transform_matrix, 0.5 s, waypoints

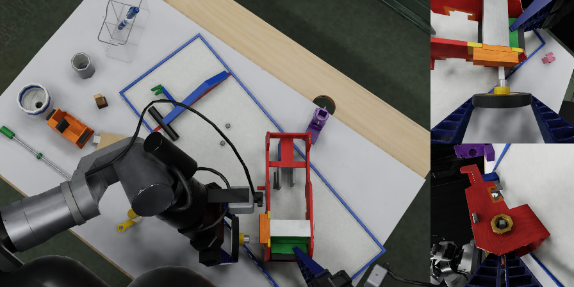R 297 -78 63, 37 88 -30, -28 -20 -94, 8. L 248 32 60, 12 -62 -78, -77 -55 32, 84. Camera 146 -2 1197, 19 14 -97, 59 -81 0
right matrix: 0.883 -0.284 0.373 0.297 -0.434 -0.195 0.879 -0.078 -0.177 -0.939 -0.296 0.063; gripper: 0.008
left matrix: 0.623 -0.774 0.115 0.248 -0.563 -0.546 -0.621 0.032 0.543 0.322 -0.776 0.060; gripper: 0.084

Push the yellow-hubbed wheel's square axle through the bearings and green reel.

right matrix: 0.884 -0.284 0.372 0.297 -0.433 -0.195 0.880 -0.078 -0.177 -0.939 -0.295 0.064; gripper: 0.000
left matrix: 0.622 -0.774 0.115 0.259 -0.561 -0.544 -0.624 0.015 0.546 0.324 -0.773 0.061; gripper: 0.043
